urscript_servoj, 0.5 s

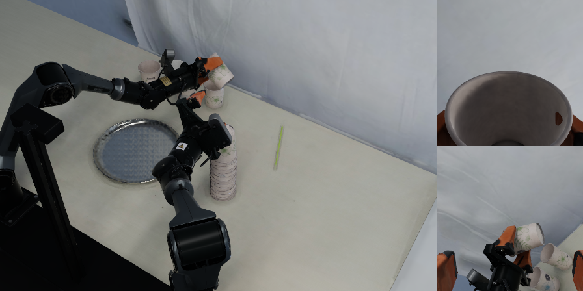R joints 41 62 -32 65 -42 4, 311 -142 318, 98 19 -7, 4 -52 -85, 91. L joints -32 125 -84 -12 -36 -49, 546 2 229, 92 -40 -1, -19 -46 86, 67. Camera -496 -666 1215, 59 36 -72, 53 -85 0
servoj([0.7119, 1.0835, -0.5662, 1.1289, -0.7349, 0.0620]) # right
rq_move(22) # right
servoj([-0.5544, 2.1823, -1.4579, -0.2034, -0.6221, -0.8527]) # left
rq_move(83) # left

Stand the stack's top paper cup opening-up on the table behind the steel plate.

servoj([0.6056, 0.9306, -0.3237, 0.9068, -0.6404, -0.0939]) # right
rq_move(21) # right
servoj([-0.5534, 2.3408, -1.6666, -0.2879, -0.4669, -0.4004]) # left
rq_move(99) # left
